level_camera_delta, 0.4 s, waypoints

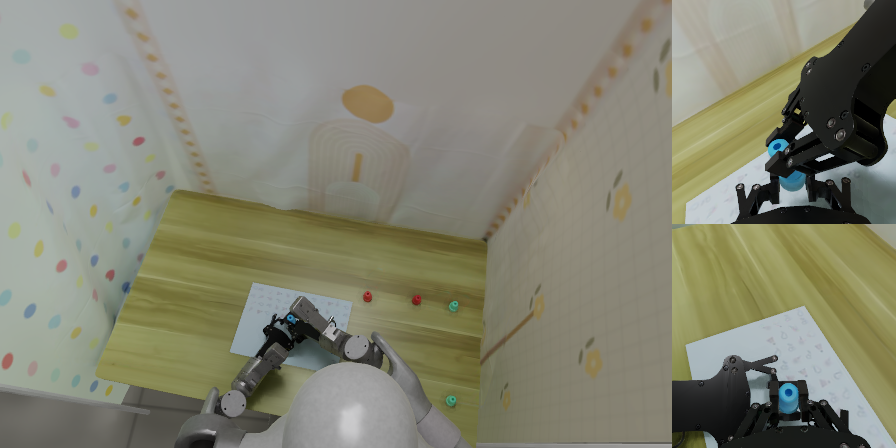R -92 1210 291, -69 57 45, 55 0 84, 17. L -99 1248 292, 50 24 83, 78 30 -55, 23. Camera 1300, 2 91 42, 100 -2 0

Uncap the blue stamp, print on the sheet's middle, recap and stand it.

R500500499500500500483 L501492497480501472477
